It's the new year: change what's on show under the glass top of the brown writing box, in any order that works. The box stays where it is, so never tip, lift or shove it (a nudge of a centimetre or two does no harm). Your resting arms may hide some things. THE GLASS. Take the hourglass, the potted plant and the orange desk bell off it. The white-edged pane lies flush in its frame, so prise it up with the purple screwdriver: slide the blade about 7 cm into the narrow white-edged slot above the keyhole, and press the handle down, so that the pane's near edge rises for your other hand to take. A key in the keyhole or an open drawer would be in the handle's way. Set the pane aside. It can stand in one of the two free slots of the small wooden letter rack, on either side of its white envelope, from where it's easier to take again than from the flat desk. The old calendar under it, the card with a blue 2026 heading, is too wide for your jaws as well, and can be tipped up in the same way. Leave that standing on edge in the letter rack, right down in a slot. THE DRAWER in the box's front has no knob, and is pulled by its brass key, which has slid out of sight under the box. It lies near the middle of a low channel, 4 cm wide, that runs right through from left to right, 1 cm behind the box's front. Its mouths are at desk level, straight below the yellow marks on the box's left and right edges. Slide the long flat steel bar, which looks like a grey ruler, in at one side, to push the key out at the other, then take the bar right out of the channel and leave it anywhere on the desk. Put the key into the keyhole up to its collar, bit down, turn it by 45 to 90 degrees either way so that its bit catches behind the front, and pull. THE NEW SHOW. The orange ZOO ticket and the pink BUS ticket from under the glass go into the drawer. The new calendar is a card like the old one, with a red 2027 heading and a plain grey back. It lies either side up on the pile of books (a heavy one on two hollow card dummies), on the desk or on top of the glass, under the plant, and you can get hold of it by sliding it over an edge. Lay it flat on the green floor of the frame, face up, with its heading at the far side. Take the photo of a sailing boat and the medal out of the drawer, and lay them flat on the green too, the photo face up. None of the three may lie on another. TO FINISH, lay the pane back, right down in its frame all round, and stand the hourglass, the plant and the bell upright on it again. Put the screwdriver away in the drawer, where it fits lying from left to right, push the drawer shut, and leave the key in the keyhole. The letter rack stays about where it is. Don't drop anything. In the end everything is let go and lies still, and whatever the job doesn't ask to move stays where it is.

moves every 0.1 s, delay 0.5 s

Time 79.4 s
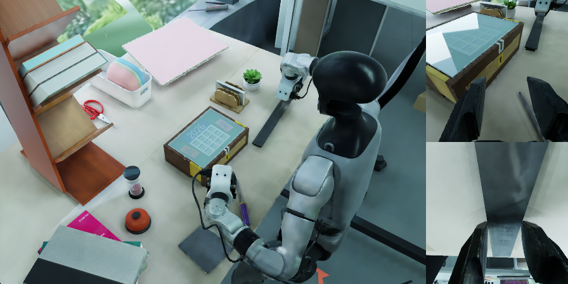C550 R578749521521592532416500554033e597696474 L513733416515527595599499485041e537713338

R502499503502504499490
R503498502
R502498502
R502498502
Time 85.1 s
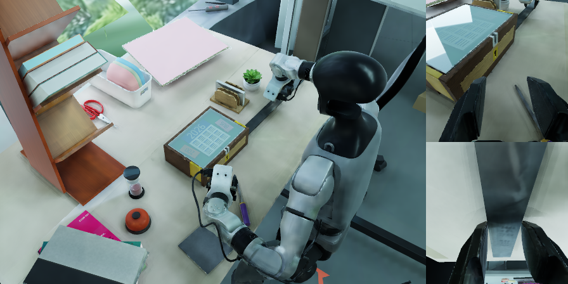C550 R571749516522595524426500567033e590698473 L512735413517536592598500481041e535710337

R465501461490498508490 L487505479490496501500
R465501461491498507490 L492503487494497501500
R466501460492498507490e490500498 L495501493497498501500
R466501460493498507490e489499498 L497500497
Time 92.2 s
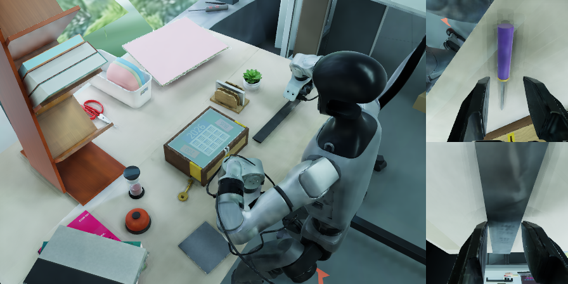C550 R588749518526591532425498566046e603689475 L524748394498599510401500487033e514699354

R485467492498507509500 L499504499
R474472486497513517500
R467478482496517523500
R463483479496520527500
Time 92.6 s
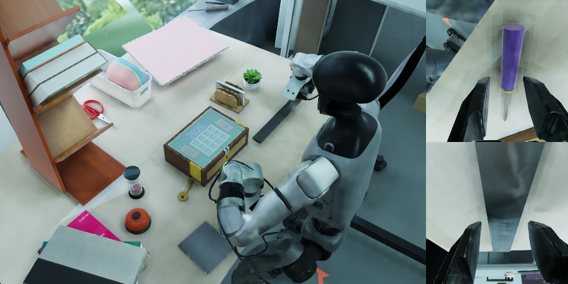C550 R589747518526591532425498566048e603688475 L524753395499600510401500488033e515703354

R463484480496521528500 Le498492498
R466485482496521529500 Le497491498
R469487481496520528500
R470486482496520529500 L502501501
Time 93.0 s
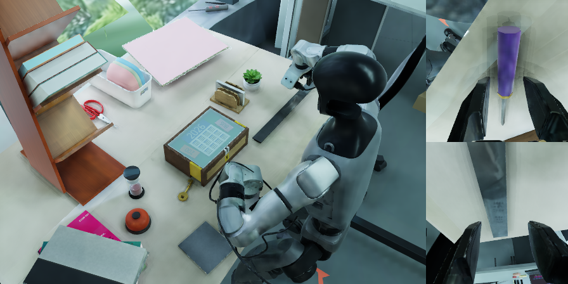C550 R584737516517594528433490573048e606683475 L523755395498599510401499488033e515703354

R470486482496519529500
R472486483496519529500
R471485483496518530500
R471484483496518531500 Le498492499
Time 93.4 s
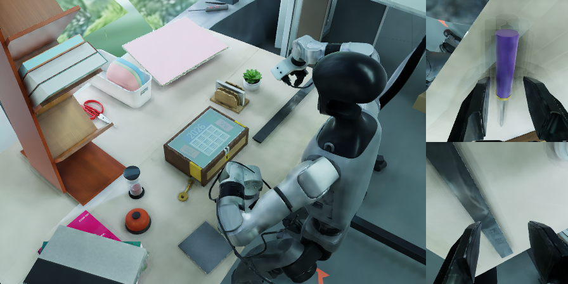C550 R573733509492597524459475588048e608681474 L523755394498600509401499487033e515701354

R470482483496518532500 Le498491499
R469480484496517533500e515512494
R469479485497517533500e515518494
R469475488498517534500
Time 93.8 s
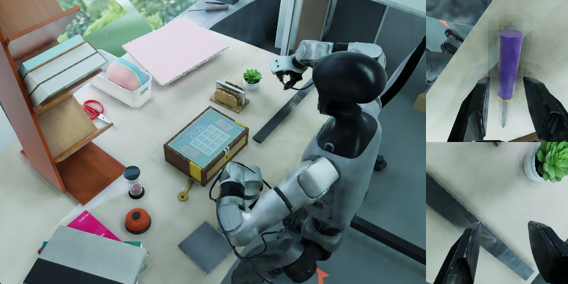C550 R565731503467591526492470595048e612681473 L524755394498600509401499487033e514701354

R471473491499518533500
R474476491498516531500
R479479493498515527500
R486485494498512521500
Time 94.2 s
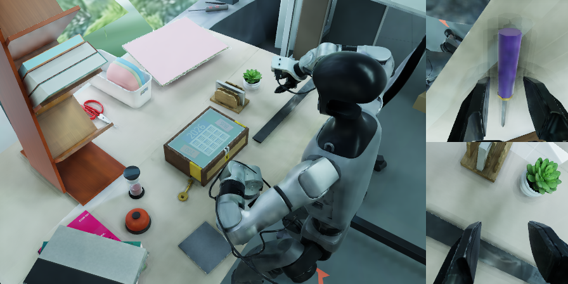C550 R557731496444576533527480594048e618684470 L523755394498600509401499487033e514699354

R489489495498509517500
R494492497500505510500
R497495498501502504500 Le499495499
R500498498 Le499495499
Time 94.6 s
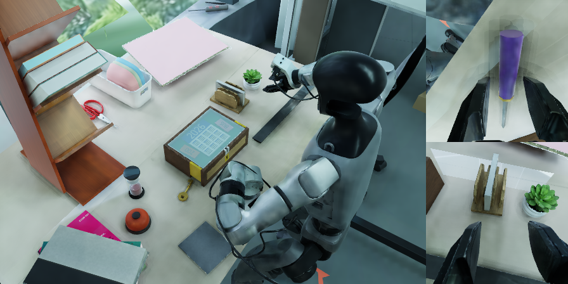C550 R548726493430556544549493587048e621692468 L524755394498600509401499487033e514699354

R500500498
R499499497
R499499497
R500500498
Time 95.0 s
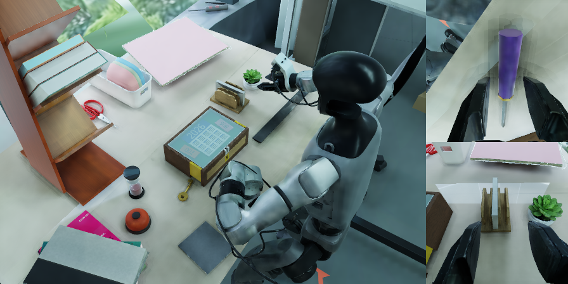C550 R544723492426545550558504581048e621699466 L524755394498600509401499487033e514699354

hold
hold
hold
hold
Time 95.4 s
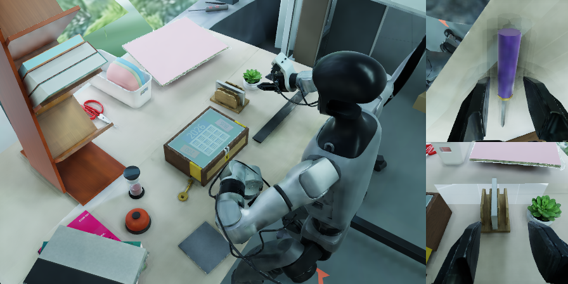C550 R544723491426544551558504581048e621699466 L523755394498600509401499487033e513698354

R499502495505494501478 L499499500501500500468
R498504490509488502478 L499499500501500500468
R496506484515481503487 L499499500501500500482
R495507479519476503500 L500500500500500500486
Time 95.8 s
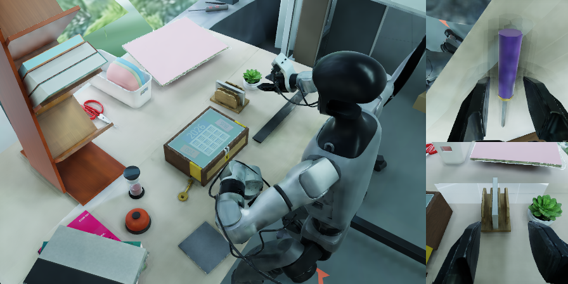C550 R544723491426544551558504581048e622699466 L524755394498600509401499487033e513698354

R495508476521473503500 L500500500500500500486
R496509477522472503500 L500500500500500500486
R497510476522472503500
R498511475522473502500
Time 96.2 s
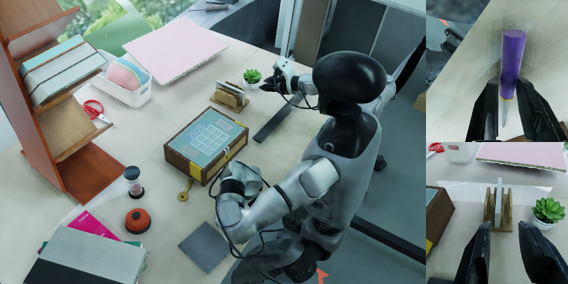C550 R544725489420539545548498588027e624700464 L523755395498599510401499487016e513698354

R499512474521473502500 L501491500
R499513474521472502500 L501481500
R499512474521472502500 L507476504501494498490
R500513473521472502500 L514477509503487495490
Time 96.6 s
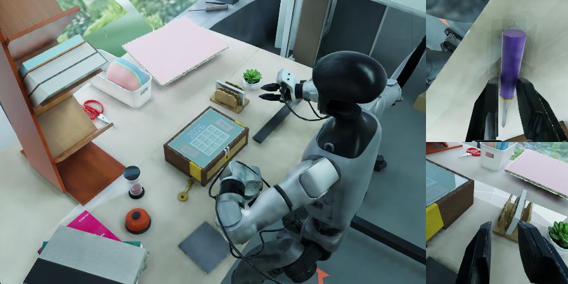C550 R543727483408528528522479595026e626701462 L523755395498599510401499487016e513697354

R501514473520472502500 L519484518505478491490
R501514473520472502500 L519490525507473489490
R502515474520473501500 L519493531507470488490
R502515474520473501500 L517492532506469488490
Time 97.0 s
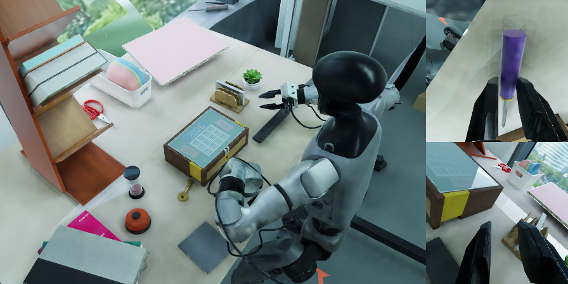C550 R543731477402520503493454589026e625705461 L523751395497599511401498487016e513695354

R502515474520473501500 L521490530506469489490
R502515474520472501500 L524489527505468491490
R502516474519472501500 L523489523505473494490
R501516476519473501500 L518490519504478496490
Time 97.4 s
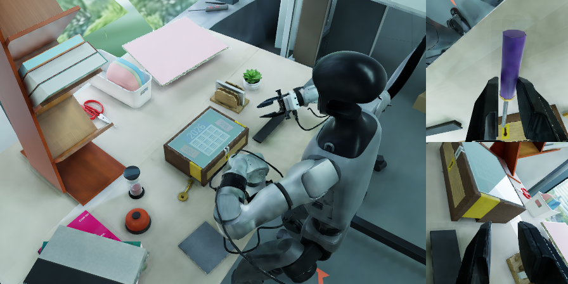C550 R541734470405520475468433567026e620708462 L528746401502598517407508463016e512694355

R502515478518475500500 L503495514502487499490e496498514
R502515480517477500500 L493498513501493500490e493488510
R501511484513482500500 L490500507500497501490
R500509487509485501500 L499502502
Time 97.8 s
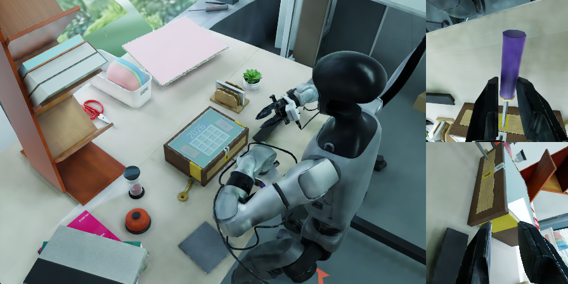C550 R540737462419528449453417529026e610710465 L538742413507596527430524432016e512699361

R499503494505492501500
R499500497501496501500
R499497499
R498497499
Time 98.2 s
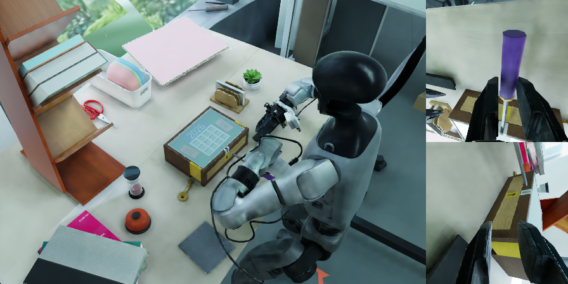C550 R539742456436540435449414497026e602711467 L537741417503596529439525425016e511700365

R497496499
R497496499
R497496499
R498497499
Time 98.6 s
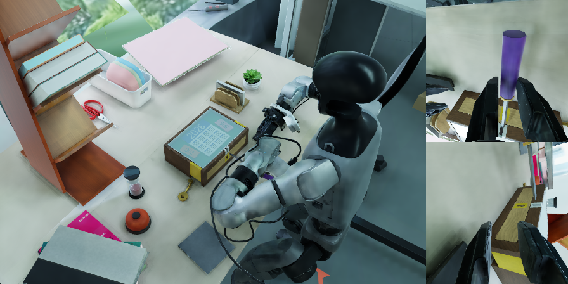C550 R539743455440543432450414489026e599711467 L537741417504596528439525425016e511700365

hold
hold
hold
hold
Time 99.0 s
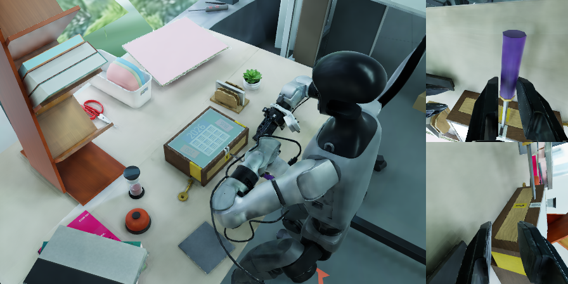C550 R539743455440543432450414489026e599711467 L538741417504596529439525425016e511700365

L497500502
L495501504501501500490
L494501505
L494501504
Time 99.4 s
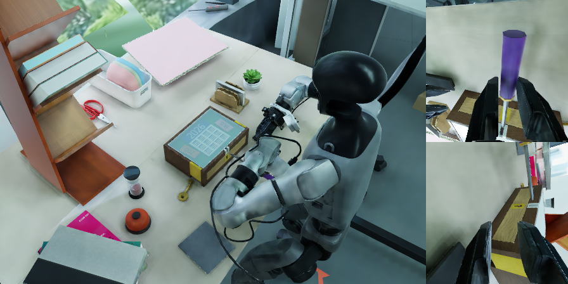C550 R538742454440542432451414490026e598711467 L538741417504596529439525425016e510700365

L494500505e497491503
L495500505e497490503
L495502504
L496503503
L495502503
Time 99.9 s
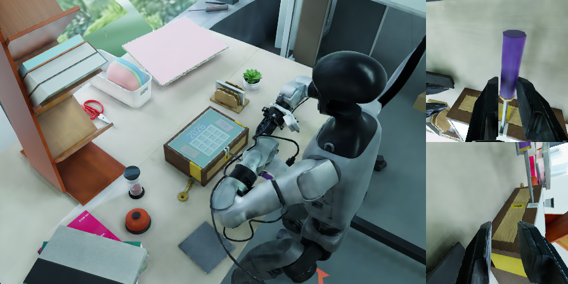C550 R538742454440542432451414490026e598711467 L536741418504595530438525425016e510699365

L495502504
L494502505
L494501505
L494500505
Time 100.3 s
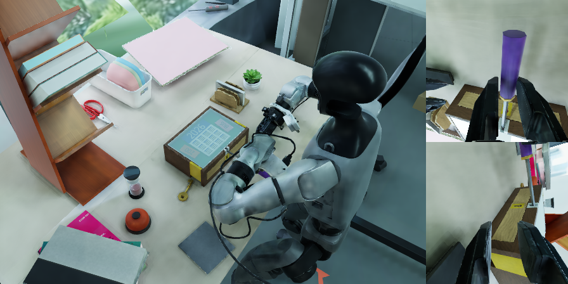C550 R538742454440542432451414490026e598711467 L534741420504595530438526426016e509697366

L494500505
L494500505e498493503
L494500505e498493503
L494501504
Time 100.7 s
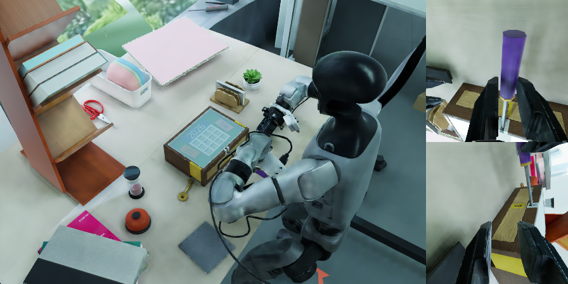C550 R538742454440542432451414490026e598711467 L532742421504595530438526426016e509696367

L495501504500500500490
L494500505
L493499506
L500500500
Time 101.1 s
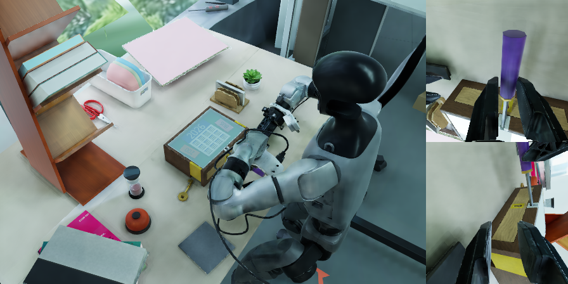C550 R538742455440542432451414490026e598711467 L530742423503595530438526426016e509695368

L500500500500500500490
hold
hold
hold
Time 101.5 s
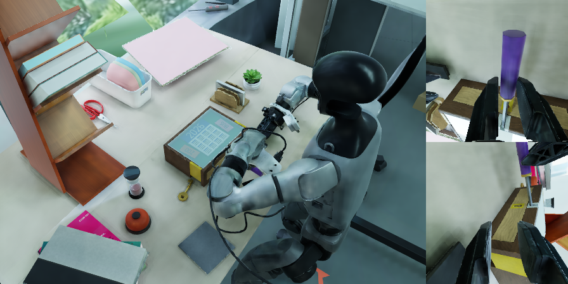C550 R539742455440542432451414490026e598711467 L529742424505596529437525426016e508694369

hold
L499498500
L499497500
L497496502501499501490
